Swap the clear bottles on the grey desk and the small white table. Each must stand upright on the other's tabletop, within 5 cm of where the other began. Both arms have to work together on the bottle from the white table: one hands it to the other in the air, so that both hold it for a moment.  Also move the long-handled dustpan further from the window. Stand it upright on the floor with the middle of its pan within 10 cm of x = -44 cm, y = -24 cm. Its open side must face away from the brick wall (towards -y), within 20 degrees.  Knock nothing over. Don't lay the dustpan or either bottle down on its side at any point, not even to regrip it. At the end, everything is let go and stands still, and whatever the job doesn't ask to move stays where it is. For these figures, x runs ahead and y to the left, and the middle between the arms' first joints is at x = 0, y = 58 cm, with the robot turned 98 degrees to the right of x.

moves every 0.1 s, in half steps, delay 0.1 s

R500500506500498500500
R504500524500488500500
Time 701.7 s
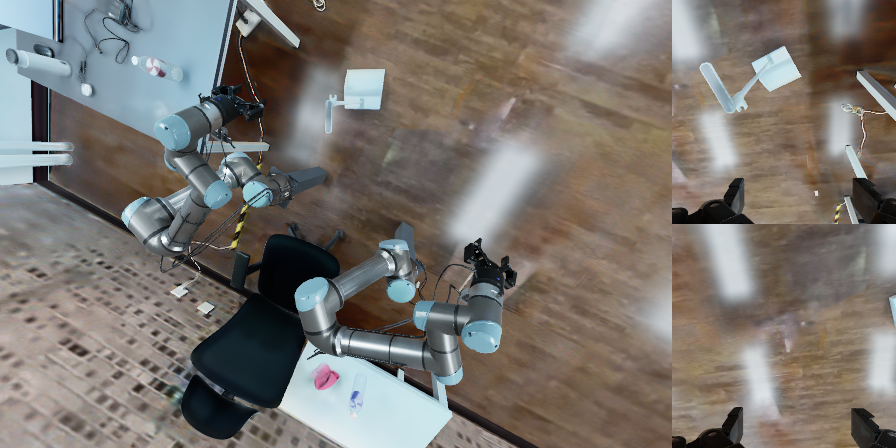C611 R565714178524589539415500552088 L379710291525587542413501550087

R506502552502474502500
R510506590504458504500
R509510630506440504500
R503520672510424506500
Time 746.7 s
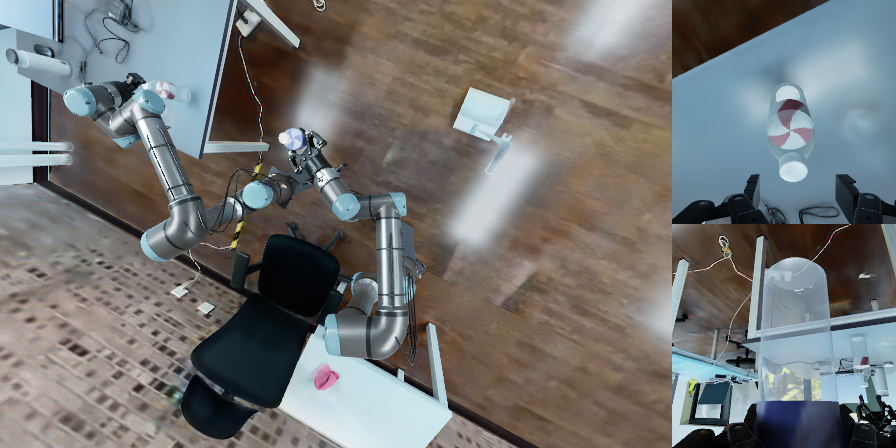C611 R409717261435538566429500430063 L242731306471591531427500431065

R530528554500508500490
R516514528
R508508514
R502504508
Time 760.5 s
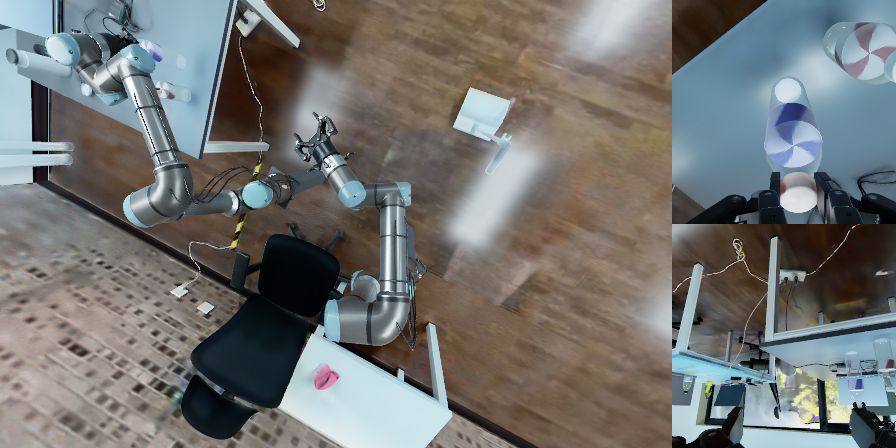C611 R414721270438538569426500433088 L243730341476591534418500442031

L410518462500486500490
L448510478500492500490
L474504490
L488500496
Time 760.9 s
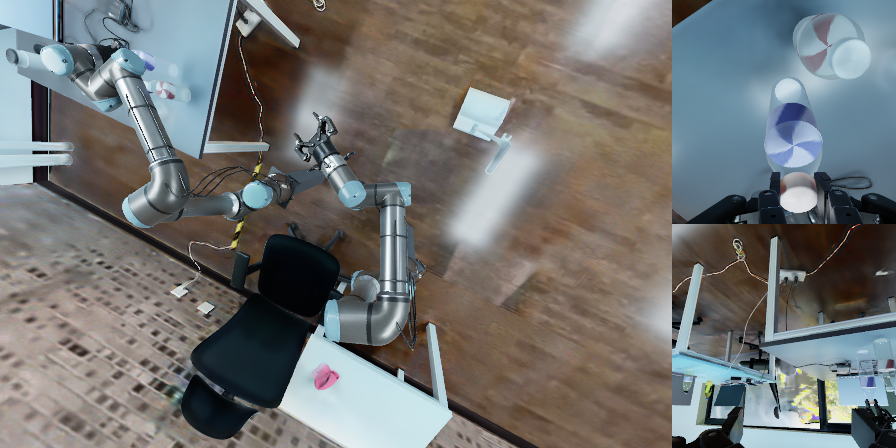C611 R414721270438538569426500433088 L230733336474591532423500436031

L494498500
hold
hold
hold
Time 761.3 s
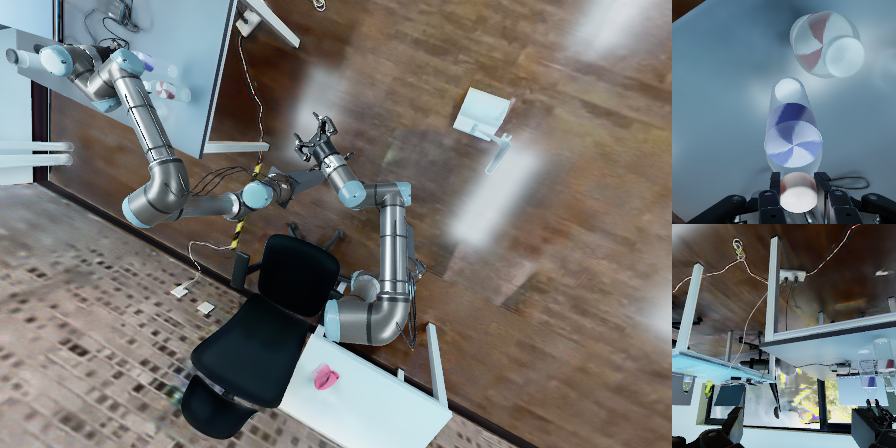C611 R414721270438538569426500433088 L229733335474591532423500436031

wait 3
L500510500
L500518500
L500528500
L502536498
L502534498
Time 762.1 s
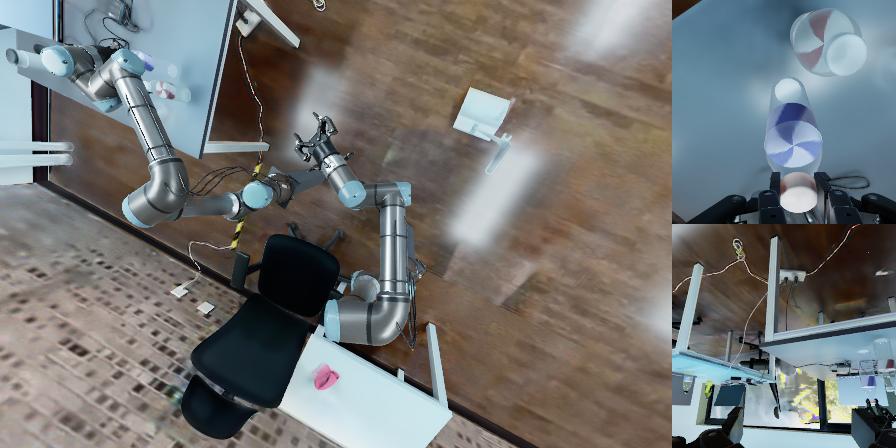C611 R414721270438538569426500433088 L229734336473591532423500436031

L502532498
L502524498
L502516498
L500510498500500500534
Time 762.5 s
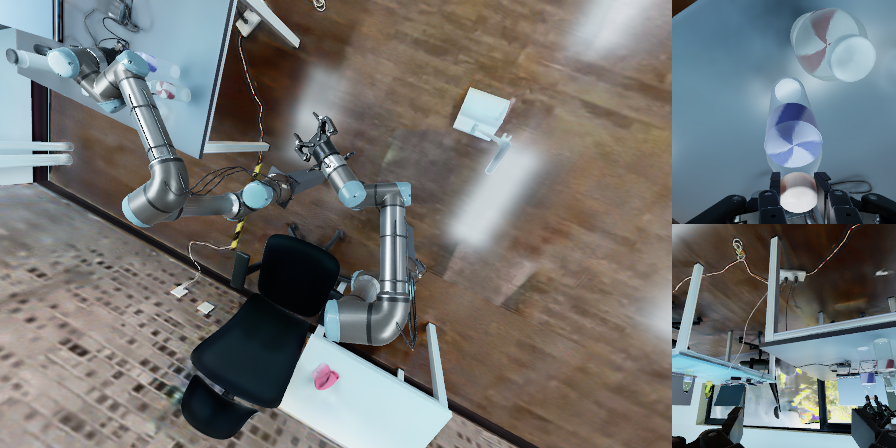C611 R414721270438538569426500433088 L229737335473591532423500436031

L500506498500500500534
L500504498500500500534
L500502498500500500534
L502502498500500500529
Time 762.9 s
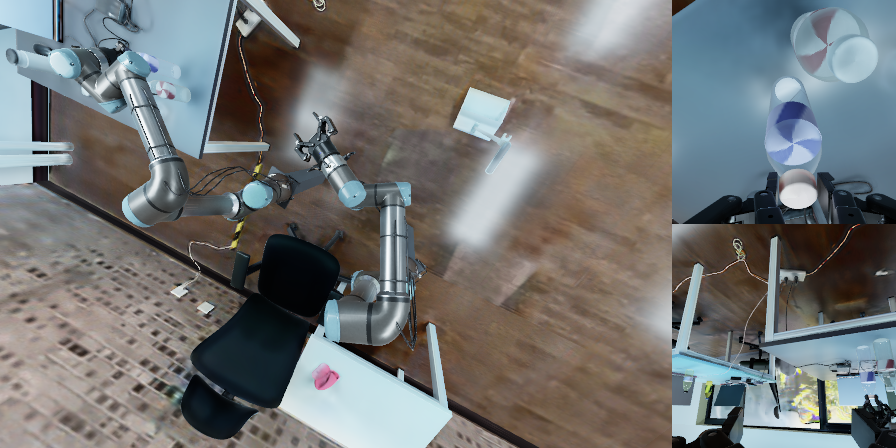C611 R414721270438538569426500433088 L229738335473591533423500436043

L502502498500500500515
L504488494
L508472490
L514448482
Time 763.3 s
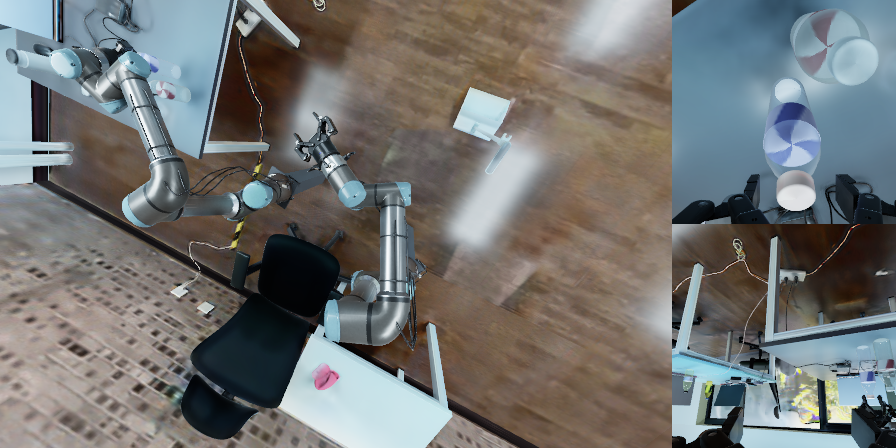C611 R414721270438538569426500433088 L229738335473591533423500436065

L520430476
L522424478
L522426478
L516446484
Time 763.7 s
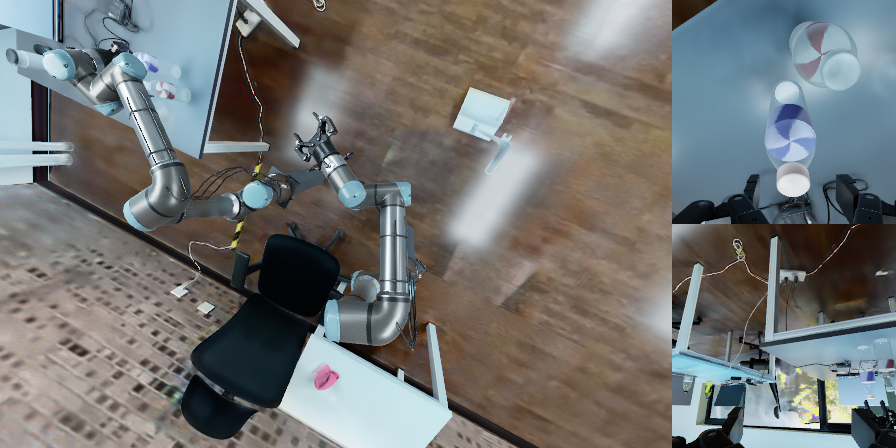C611 R414721270438538569426500433088 L231731332473591532423500436065

L510462490
L504478494
L502486498
L500490500
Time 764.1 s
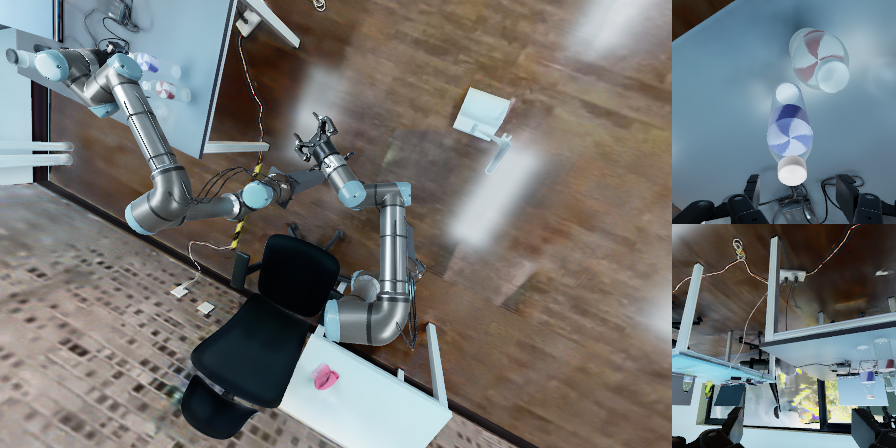C611 R414721270438538569426500433088 L233727331474591532423500436065

L500492500
L500494502
hold
hold
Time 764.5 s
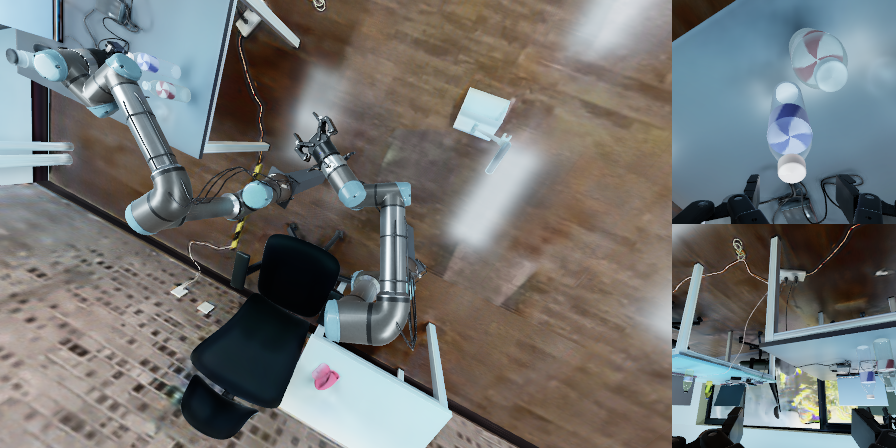C611 R414721270438538569426500433088 L233726331473591533423500436065

hold
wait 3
L506504484
L518510448500496500500
L536522400500492500500
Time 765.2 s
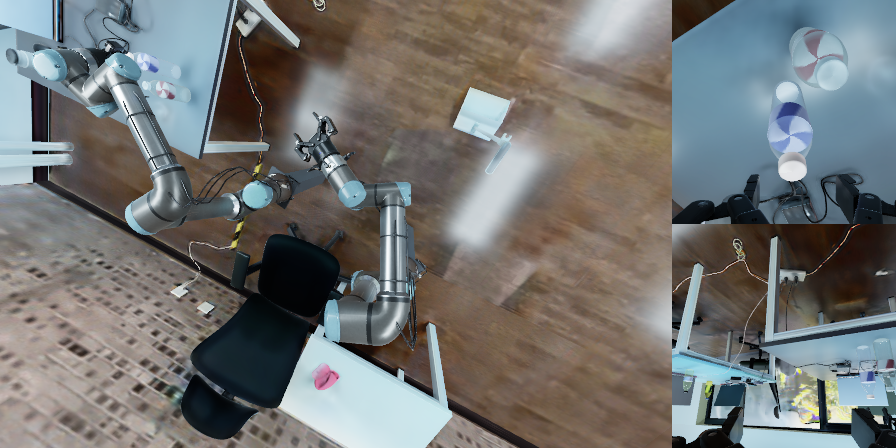C611 R414721270438538569426500433088 L233725331473591533423500436065

L553532360500490500500
L559542340500488500500
L553540358500490500500
L538532396500492500500
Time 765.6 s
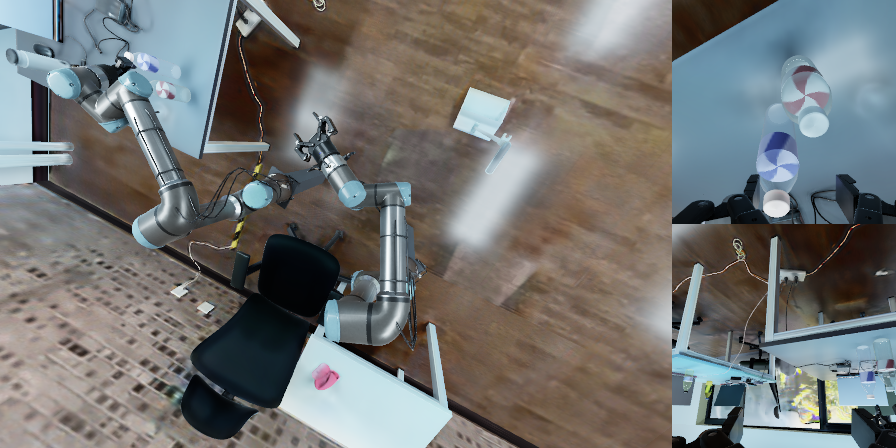C611 R414721270438538569426500433088 L238728317472591532425500433065

L524522436
L512514464
L506508482
L502504490
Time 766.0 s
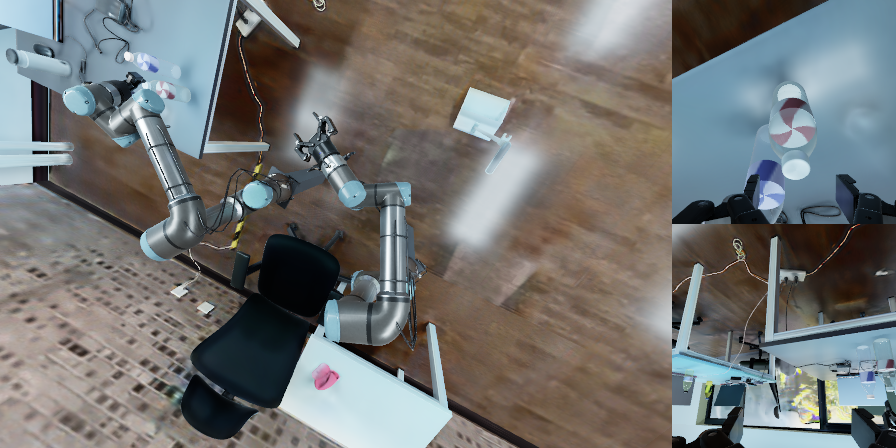C611 R414721270438538569426500433088 L242731307471591531427500432065

L500502496
hold
hold
hold
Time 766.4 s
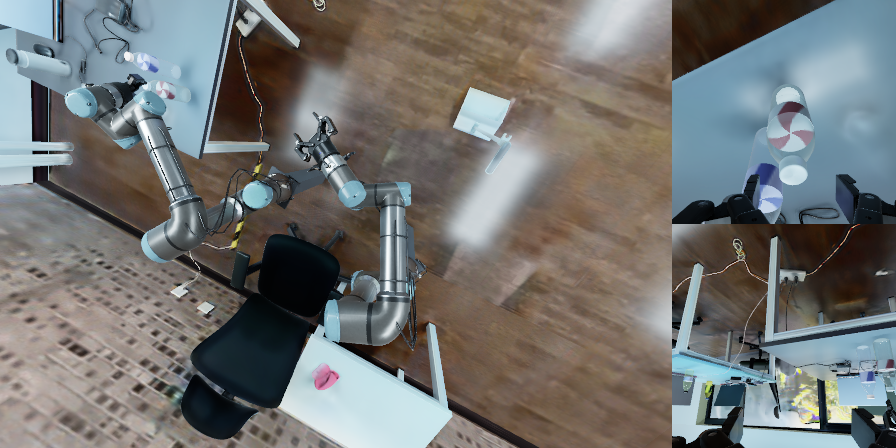C611 R414721270438538569426500433088 L242732306471591531427500431065

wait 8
L498510502
L496520506
L492532510
L490540512
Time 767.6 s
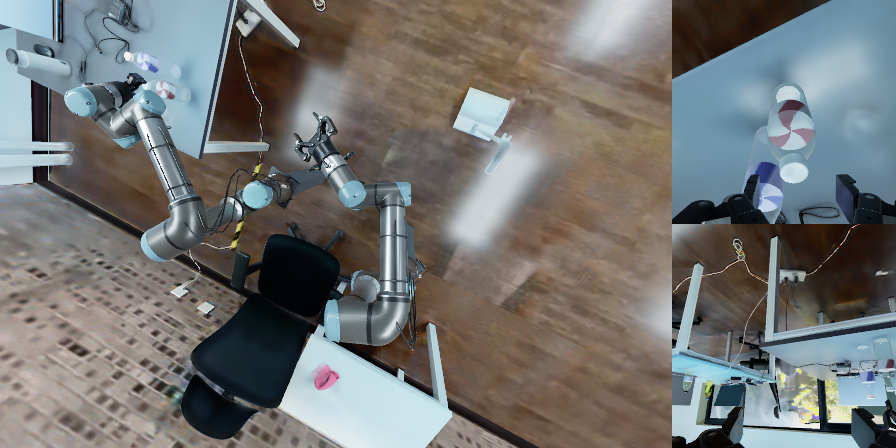C611 R414721270438538569426500433088 L242732307471591531427500431065

L490536512
L490538512
L490540512
L492536510
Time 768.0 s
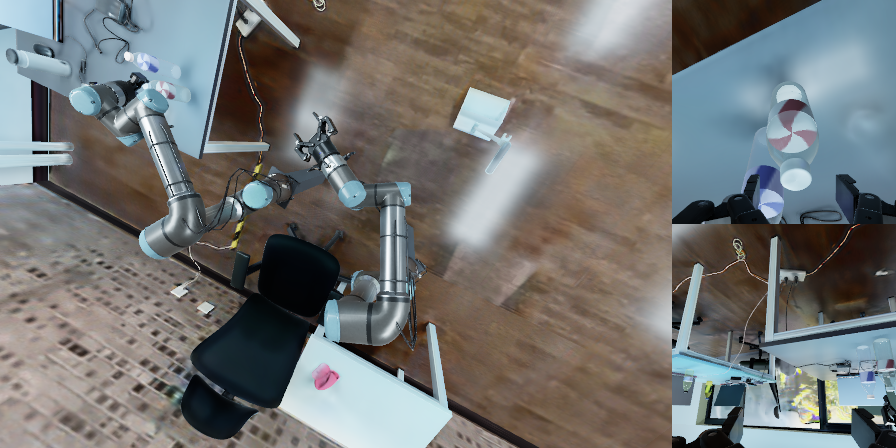C611 R414721270438538569426500433088 L241736308471591531427500431065

L490538510500502500495
L490538512500502500495
L490534510500502500495
L492532510
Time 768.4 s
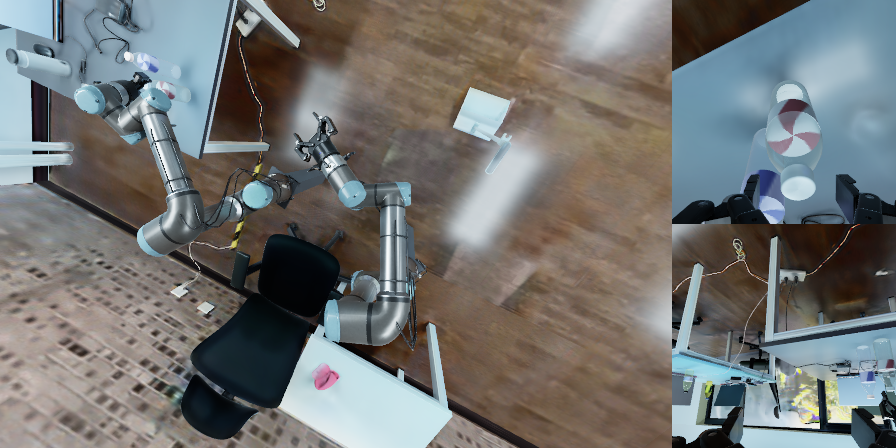C611 R414721270438538569426500433088 L239741310471591531427500432063

L492530508
L494522506500500500460
L496516504500500500460
L498510500500498500460
